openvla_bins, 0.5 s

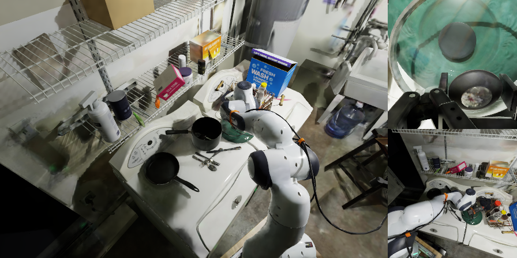R 255 -49 1244, 4 47 88, -14 88 -46, 55. Camera 1056, 0 -62 -78

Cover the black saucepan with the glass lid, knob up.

87 117 92 119 118 135 43
